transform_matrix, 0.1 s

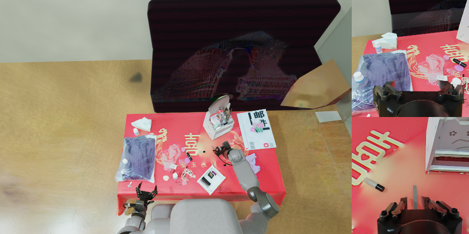R 585 -258 21, 45 29 -84, 54 -84 0, 29. L 306 212 199, 82 -12 -56, -16 -99 -2, 88. Camera 62 21 1518, 48 1 -88, -1 -100 -2
right matrix: 0.715 0.535 0.450 0.585 0.450 -0.845 0.289 -0.258 0.535 -0.004 -0.845 0.021; gripper: 0.029
left matrix: 0.547 -0.162 0.821 0.306 -0.109 -0.986 -0.123 0.212 0.830 -0.022 -0.558 0.199; gripper: 0.088

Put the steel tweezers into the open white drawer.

right matrix: 0.717 0.533 0.450 0.587 0.450 -0.846 0.285 -0.258 0.533 -0.002 -0.846 0.014; gripper: 0.028
